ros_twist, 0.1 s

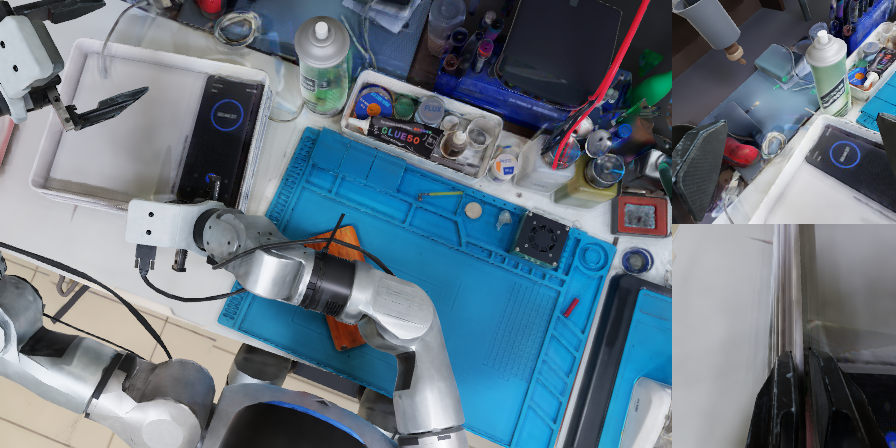R 199 263 85, 5 75 -65, 95 16 26, 7. L 317 305 276, 75 -55 -37, -66 -68 -32, 82. Camera 154 18 765, 15 6 -99, 35 -94 0

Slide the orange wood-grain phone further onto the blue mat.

right_twist: {linear: {x: -0.001, y: -0.009, z: 0.000}, angular: {x: -0.09, y: 0.02, z: 0.00}}
right_gripper: {position: 0.022}
left_twist: {linear: {x: 0.000, y: 0.000, z: 0.000}, angular: {x: 0.00, y: 0.00, z: 0.00}}
left_gripper: {position: 0.082}
